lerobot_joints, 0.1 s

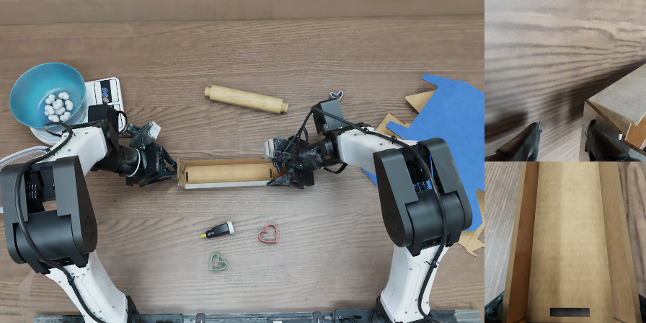R joints 15 119 63 -22 -49 -74, 334 -39 21, -6 77 -64, 100 7 -2, 55. L joints 8 116 65 -44 42 4, 335 183 31, 4 -67 -74, 9 -74 67, 28. Camera 26 22 900, 36 0 -93, -2 -100 -1
{"right_j1.pos": 15.0, "right_j2.pos": 119.4, "right_j3.pos": 63.0, "right_j4.pos": -21.6, "right_j5.pos": -49.3, "right_j6.pos": -73.7, "right_grip.pos": 61, "left_j1.pos": 8.2, "left_j2.pos": 115.6, "left_j3.pos": 65.5, "left_j4.pos": -44.3, "left_j5.pos": 42.2, "left_j6.pos": 3.8, "left_grip.pos": 31}

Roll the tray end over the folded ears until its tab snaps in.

{"right_j1.pos": 14.3, "right_j2.pos": 119.3, "right_j3.pos": 62.9, "right_j4.pos": -21.4, "right_j5.pos": -47.7, "right_j6.pos": -73.1, "right_grip.pos": 57, "left_j1.pos": 10.7, "left_j2.pos": 113.8, "left_j3.pos": 67.0, "left_j4.pos": -49.3, "left_j5.pos": 41.7, "left_j6.pos": 8.6, "left_grip.pos": 30}
